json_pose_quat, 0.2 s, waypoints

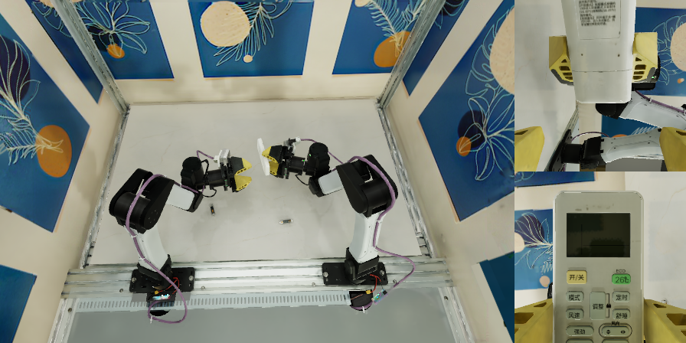R 361 -33 141, 28 96 -5, -6 -3 -100, 54. L 305 25 147, 18 -98 -3, 4 -3 100, 76. Camera -176 3 956, 51 -1 -86, -3 -100 -1
{"right": {"position": [0.361, -0.033, 0.141], "rotation": [0.686, -0.713, 0.119, -0.080], "gripper": 0.054}, "left": {"position": [0.305, 0.025, 0.147], "rotation": [0.693, 0.715, 0.078, 0.052], "gripper": 0.076}}

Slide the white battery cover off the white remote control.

{"right": {"position": [0.357, -0.030, 0.152], "rotation": [0.698, -0.705, 0.101, -0.074], "gripper": 0.013}, "left": {"position": [0.312, 0.023, 0.154], "rotation": [0.701, 0.707, 0.077, 0.061]}}
